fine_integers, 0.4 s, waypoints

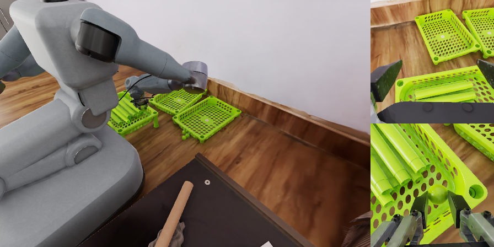R 300 101 165, 32 37 -87, 76 -65 0, 28. L 304 325 381, 79 -23 -57, -28 -96 -1, 101. Camera -249 -723 866, 58 49 -66, 64 -77 0
29976,10142,16515,-25857,-11929,-6849,2813,30355,32523,38080,26464,-3794,13960,10140

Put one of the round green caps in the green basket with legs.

28727,13555,12300,-25802,-12034,-6833,0,30355,32523,38080,26465,-3794,13960,10140
